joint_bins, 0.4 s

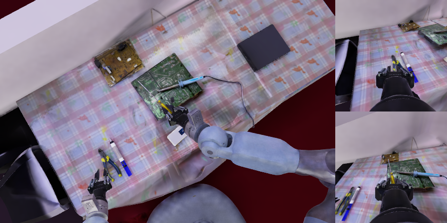R joints 0 31 -52 102 108 -13 35, 603 -204 125, 69 21 -69, 6 -97 -24, 20. L joints -13 -35 79 -108 -101 12 -40, 516 170 49, 59 -17 -79, -28 -96 -1, 26. Camera 481 -135 1089, 10 -7 -99, -52 -86 1

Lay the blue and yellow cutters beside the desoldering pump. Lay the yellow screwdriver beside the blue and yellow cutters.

125 136 128 134 130 136 138 0 122 147 111 110 118 146 121 64
